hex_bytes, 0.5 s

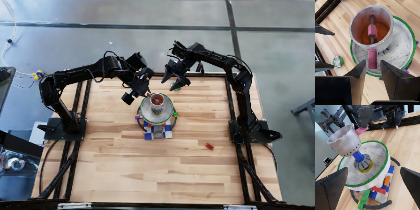R 56 826 495, -67 39 -63, -47 42 77, 79. L -44 793 429, 56 82 -12, -60 30 -74, 22. Camera 1024, 1 91 42, 100 -1 0

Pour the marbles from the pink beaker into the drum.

8008008008008008000005C67B574D7CE5CA9B5BD5
